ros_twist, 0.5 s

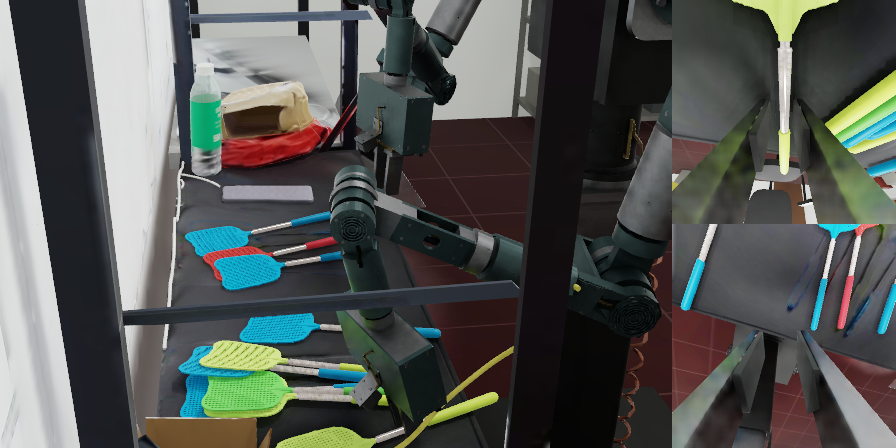R 334 -11 160, 7 3 -100, 31 -95 0, 25. L 375 383 21, -25 -9 -96, 34 -94 0, 17. Camera 559 1179 658, -11 -90 -42, -99 12 0

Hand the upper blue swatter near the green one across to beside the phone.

right_twist: {linear: {x: 0.000, y: 0.000, z: 0.000}, angular: {x: 0.00, y: 0.00, z: 0.00}}
right_gripper: {position: 0.024}
left_twist: {linear: {x: 0.001, y: 0.006, z: 0.053}, angular: {x: 0.00, y: -0.01, z: 0.00}}
left_gripper: {position: 0.015}
